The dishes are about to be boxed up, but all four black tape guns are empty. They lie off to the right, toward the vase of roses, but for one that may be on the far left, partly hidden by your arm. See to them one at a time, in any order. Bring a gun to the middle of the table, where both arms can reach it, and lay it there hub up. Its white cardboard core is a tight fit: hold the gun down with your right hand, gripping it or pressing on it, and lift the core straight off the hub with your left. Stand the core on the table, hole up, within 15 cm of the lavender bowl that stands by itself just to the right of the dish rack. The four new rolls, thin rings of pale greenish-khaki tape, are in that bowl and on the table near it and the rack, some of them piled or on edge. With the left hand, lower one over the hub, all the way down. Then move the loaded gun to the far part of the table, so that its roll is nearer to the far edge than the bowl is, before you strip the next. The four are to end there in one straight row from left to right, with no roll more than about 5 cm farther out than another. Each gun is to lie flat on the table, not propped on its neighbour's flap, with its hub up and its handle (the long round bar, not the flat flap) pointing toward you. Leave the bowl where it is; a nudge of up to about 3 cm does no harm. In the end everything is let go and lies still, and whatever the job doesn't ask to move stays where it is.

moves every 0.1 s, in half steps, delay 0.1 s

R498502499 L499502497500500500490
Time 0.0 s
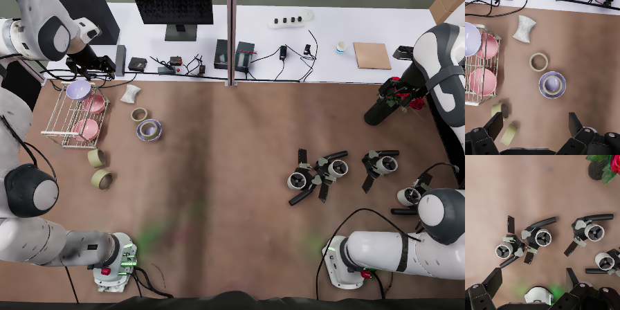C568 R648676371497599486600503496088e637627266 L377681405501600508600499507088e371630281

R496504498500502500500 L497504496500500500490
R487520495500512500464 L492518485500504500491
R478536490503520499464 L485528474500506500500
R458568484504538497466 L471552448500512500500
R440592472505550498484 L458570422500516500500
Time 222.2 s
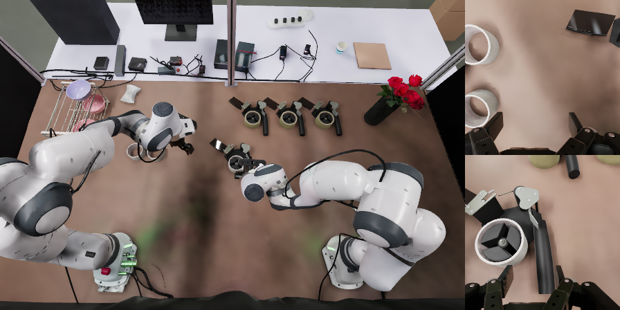C568 R526778338504586550600499495062e598638275 L442758363500600499588500453087e384630279

R516480491511492501500
R506486501508496502500
R502492505508498502500
R498496508508500502500
R496494507506500501500
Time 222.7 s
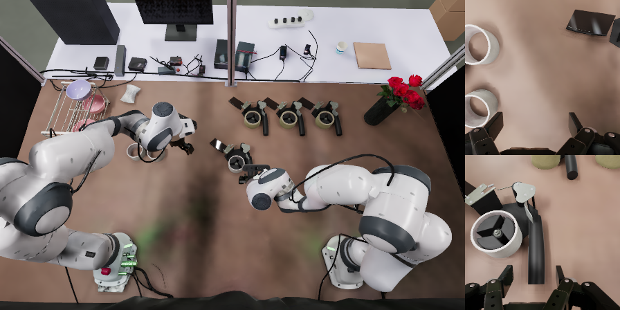C568 R529779335501584554600499499062e600637273 L442758363500600499588500453087e384630279

R496494507
R495492509
R495492509
R494492511
R495492509
R495492509
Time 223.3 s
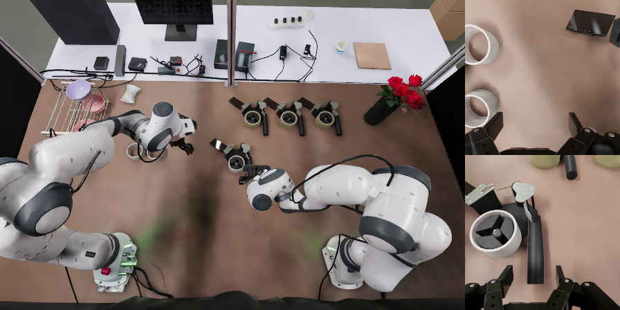C568 R529779335501584554600499500062e600637272 L442758363500600499588500453087e384630279

R493492508
R494494506
R494494506
R497496505
R500496504
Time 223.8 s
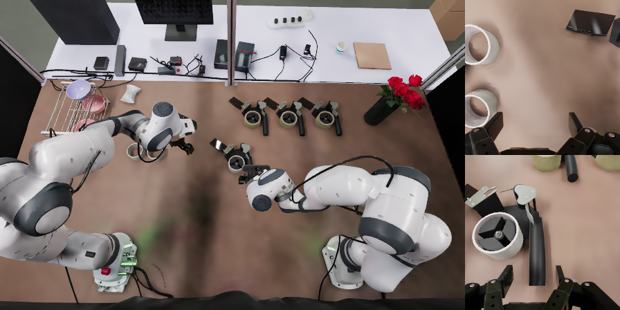C568 R529778336501583555600500500062e599637272 L442758363500600499588500453087e384630279

hold
hold
hold
hold
hold
hold
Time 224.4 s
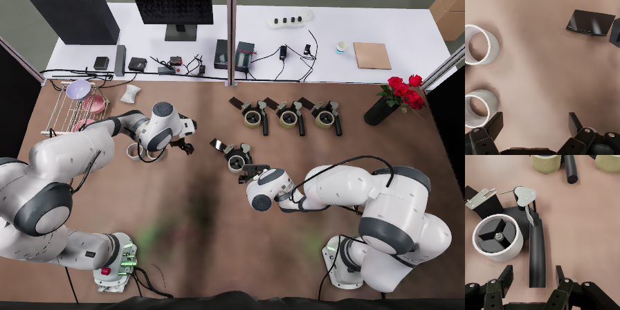C568 R529778336501583556600499499062e599637272 L442758363500600499588500453087e384630279

hold
R499500497 L503500499
R500502496 L504502500
R501512498 L523504499
R502520501 L543508501
R502538505 L582514499
R502554508 L614522503
R500564512 L655534507
R497570514 L679542511
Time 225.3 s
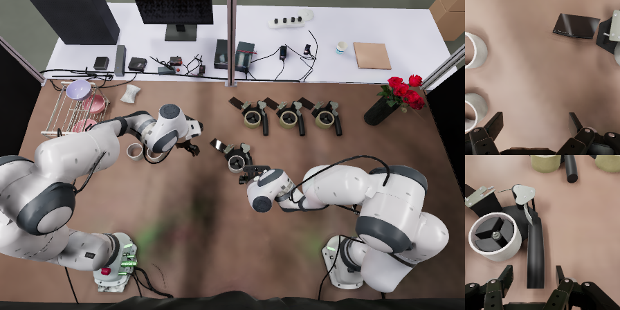C568 R530782337501582557600499500062e597638274 L454759360501600500587499451087e388633283

R493562512 L696550513
R491554509 L701554516498496504500
R488538505 L697554519497496505500
R490526501 L691552522497494505500
R491516500 L670548527499494506500
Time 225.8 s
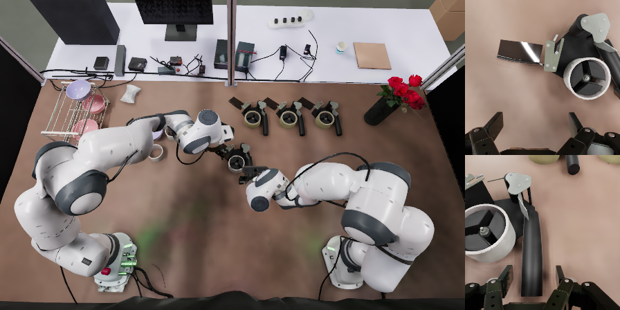C568 R530789339502582557600498499062e593642277 L491765358503600499587497451087e401645296

R492512498 L650546529501494507500
R493512496 L614546530502494508500
R496512495 L587546529503494506500
R496512495 L551548528505494507500
R496510498 L527548526505494507500
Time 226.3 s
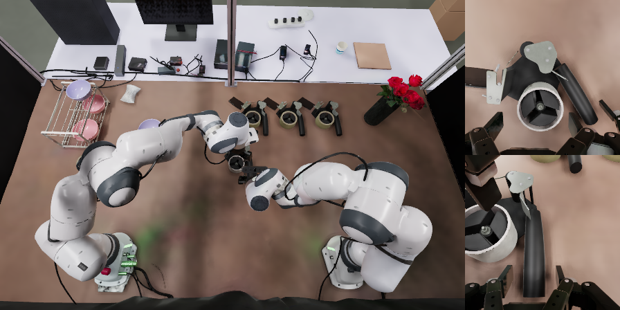C568 R529790339502583556600499499062e592643277 L512771358503600497587496450087e414660302

R498506499 L510542524504494509500
L503534520504494509500
L501522519505494507500
L500514516505494507500
R500498500500498500460 L500510516505494507500
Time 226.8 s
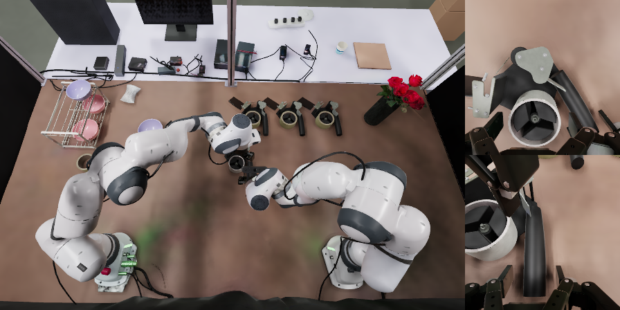C568 R529791339501583556600499499062e591644278 L514777360503600496587495451087e417665304

R500498500500498500460 L501510514505494507500
R500498500500498500460 L500510513505496507500
R502498501500500500460 L498512512505496507500
R503498499500500500468 L501510510505496507500
R503498499500500500468 L502508508503496504500
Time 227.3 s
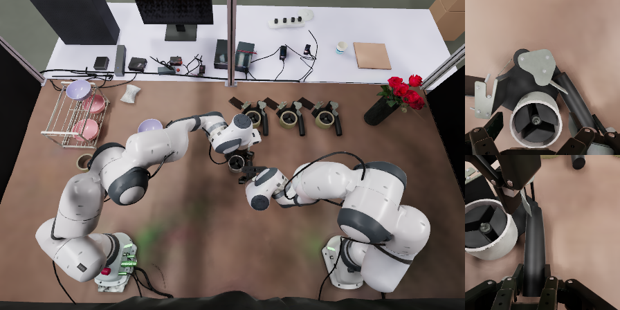C568 R529791339501583556600499500032e591644278 L514777361501600498588498452087e418666304

R503498499500500500468 L503506504
hold
hold
L497496501
L498496499
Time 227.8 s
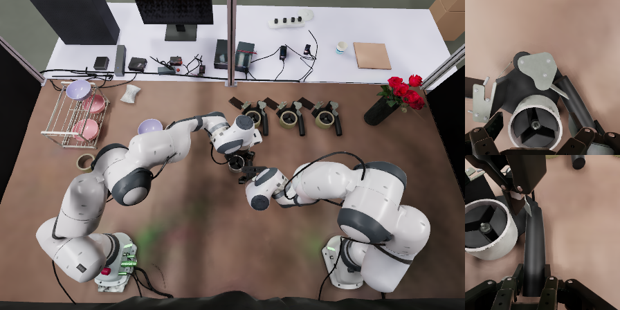C568 R529791339501583556600499500032e591644278 L515778362500600499588499453087e419668304

L496496498
L496498498
L496498498
L496498498
L496498498
L496498498
L496498498
L496498498
L496498498
L496498498
L497498496
L497498496
L497498496
L497500496
L495502497
L495512497
L495522497
L498532499
L502540501
L506540506
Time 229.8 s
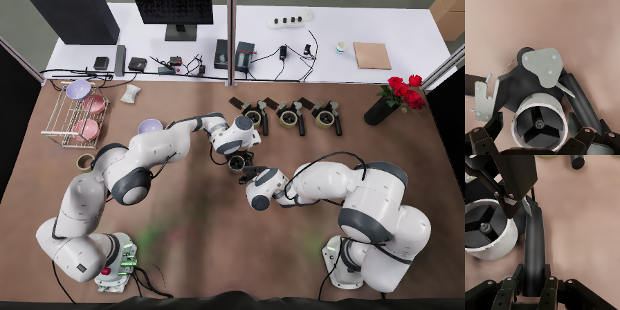C568 R529791338501583555600499500032e592643278 L512781361499600498588500453087e419668305

L510542507
L507538504
L505534498
L501530489
L494532481
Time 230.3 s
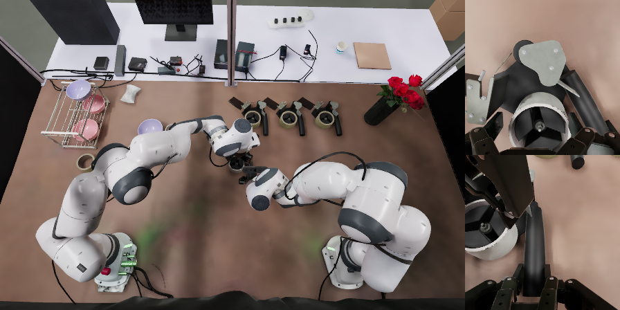C568 R529791338501583555600499500032e592643278 L512784360499600498588500453088e419668305

L491534475
L488536468
L488536468
L486536467
L487536470
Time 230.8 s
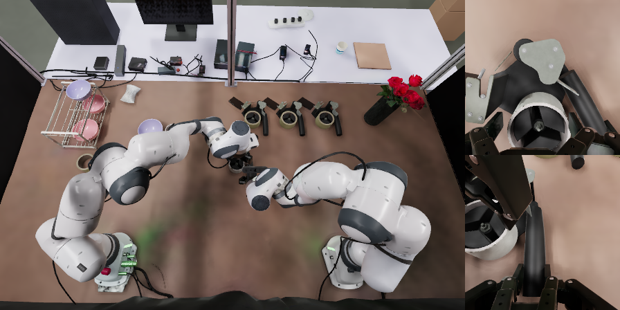C568 R529791338501583555600499500032e592643278 L512784359502600500588498453088e418666305

L488536473
L490530481500500504460
L494520494502500501460
L498512504502500501460
L497512505502500501460
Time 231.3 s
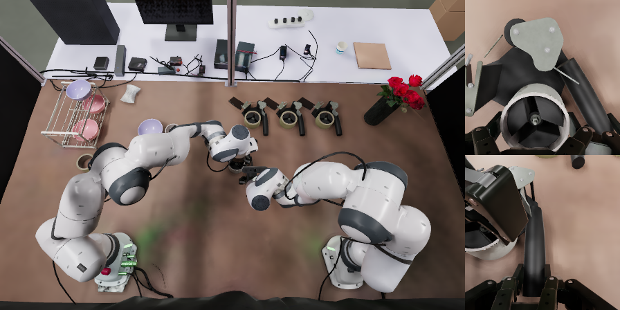C568 R529791338500583555600499500032e592643278 L511787355500600498588499453085e418666304

L497512505502500501460
L497512505502500501460
L497512505
L497512505
L497512505
L497512505
L497512505
L497512505
L497512505
L497512505
L497512505
L497512505
L496512503
L496512503
L495512504
L496512503
L496512503
L496512503
L496512503
L496508503
L496506503
L496494503
L496482503
L496468503
L496454503
L497438501
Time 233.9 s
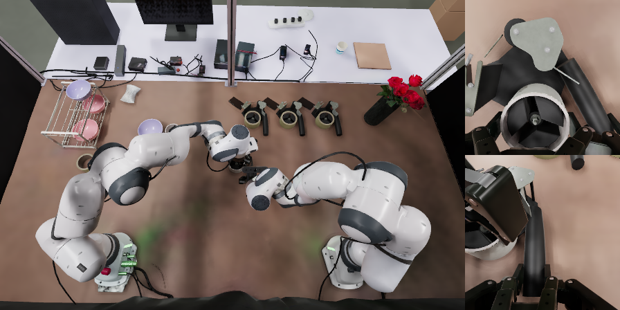C568 R529790339501583556600499500032e592643278 L511787355501600499588499453085e418666304

R499504497 L496426498
R500510496 L497412496
R504516493 L501402494
R507522490 L506402494
R510528490 L507402490
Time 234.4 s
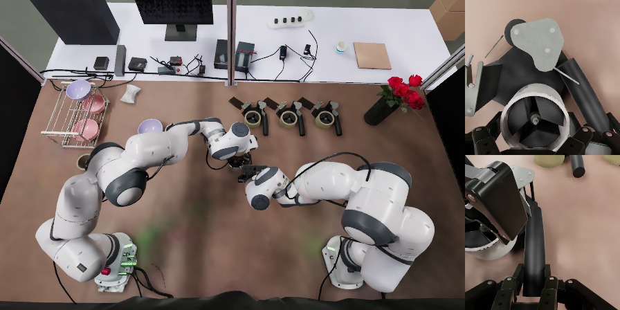C568 R528787340499582557600501500033e593642277 L509782357499600500588501453085e417663303

R511530488 L506398489
R503520490 L499402493
R493502496 L474420502
R490496497 L458438502495500497490
R490496497 L420458509493504496490
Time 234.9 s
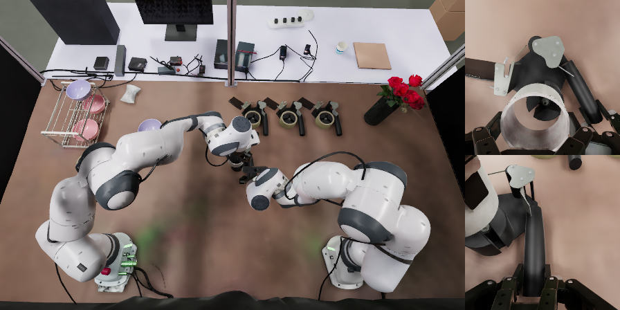C568 R530791339502583556600498499033e592644278 L508768358499600502589502454085e412656300

R490496497 L388470514492508498490
R490496497 L350474525493512496490
R490496497 L325474532495514493490
R490496497 L308472534495514493490
R490496497 L300470532497514494490
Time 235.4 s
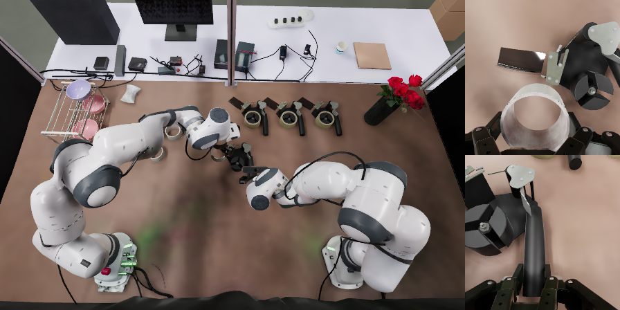C568 R530791339502583556600498499033e592644278 L480768366497600500587502450085e400647298

R490496497 L301470531498514492490
R490496497 L307470532499516493490
R490496497 L311470534499516493490
R490496497 L313470537501516494490
R492496498 L315472543502516492490
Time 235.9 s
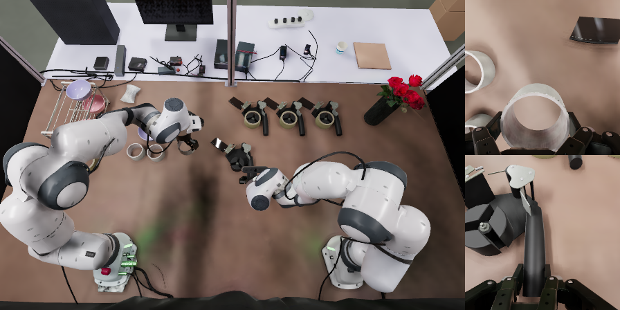C568 R530791339501583556600498500033e592644278 L442767374497600498584501445085e385638294

R495496502 L316472545502514492490
R498496504 L317472548502514492490
R501496507 L318472554504516493490
R501496507 L322474556504516493490
R501496507 L323474558504516493490
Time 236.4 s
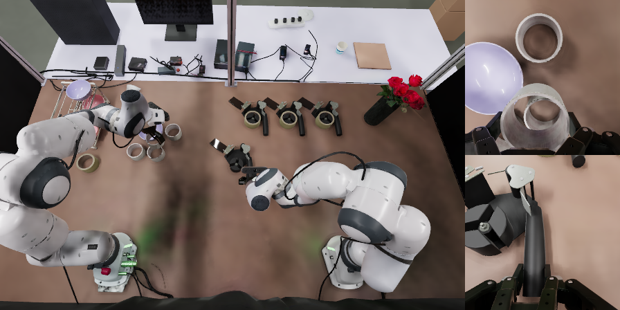C568 R529791338501583555600499500032e592644278 L401767383497600497580500440085e374634290

R501496507 L329476559504516493490
R501496507 L337476561504514493490
R502496505 L364474562504514493490
R500498504 L389476565504512493490
L432486558502512492490
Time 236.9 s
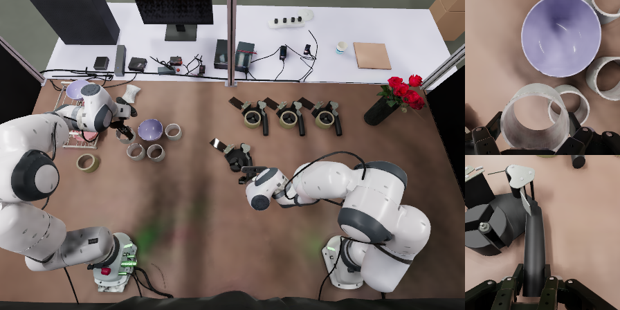C568 R529791338501583555600499500032e592644278 L364766389497600498576501435085e366634290

L465496552500510491490
L494518545500508491490
L508532539500508491490
L514554537500508491490
L515570540502506492490
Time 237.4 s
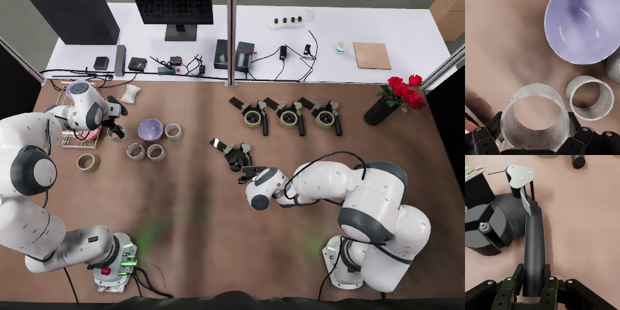C568 R529791339500583555600499500032e592644278 L356768391497600498575501434085e363636293

L512582541503506495490
L508588539503506495490
L506578540504506497490
L506564540504506497490
L505538541503506499490
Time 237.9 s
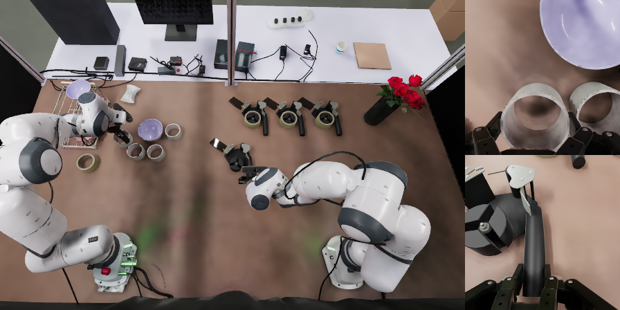C568 R529791339500583555600499500032e592644278 L357785390500600497575498433085e360642301

L507518542504506500490
L506502544504506500490
L504494543504504500490
L505492541504504500490
L504494539504504500490
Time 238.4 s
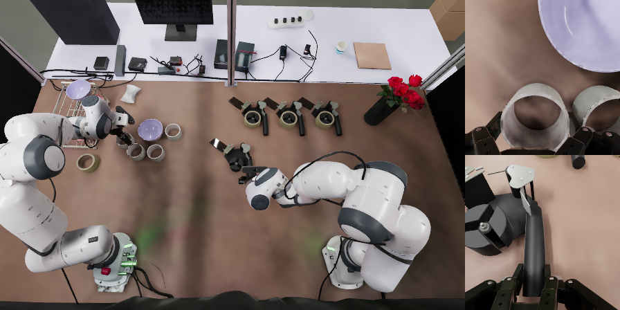C568 R529791339501583555600499500032e592644278 L357788391500600497574498433085e360644304

L505494537
L505494537
L504496534
L503500524
L500504512
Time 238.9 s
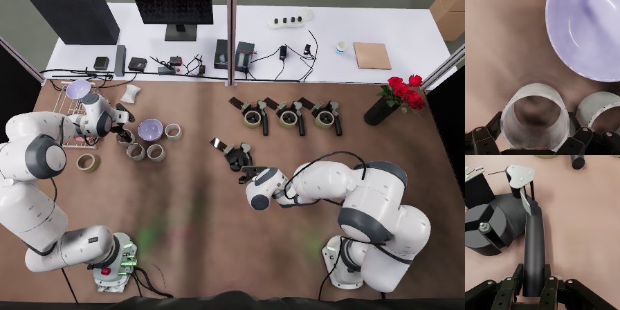C568 R529791339501583555600499500032e592644278 L357787395500600500574500432085e360645305

L499504502
L497502496
L498498495
L500496496
L500494496
